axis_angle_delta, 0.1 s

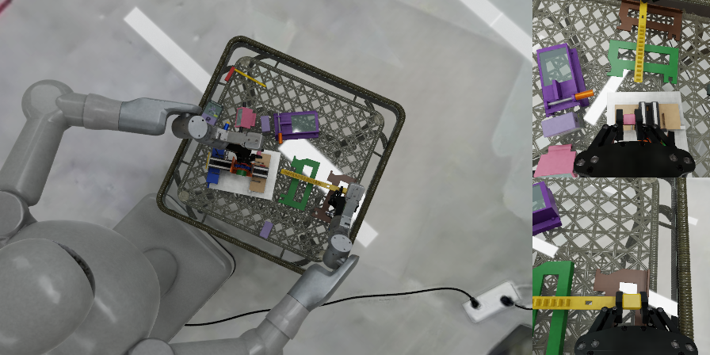R 656 -292 64, 64 33 -69, 45 -89 -1, 20. L 543 -24 141, 38 -59 -71, -83 -55 1, 14. Camera 414 -191 1491, 7 7 -99, 71 -70 0

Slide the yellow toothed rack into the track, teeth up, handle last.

right position: 0.0 1.1 0.1; rotation: -0.16 0.00 0.99 3.6; gripper: 0.0
left position: 0.0 0.0 0.0; rotation: -0.24 0.08 0.97 0.1; gripper: 0.0
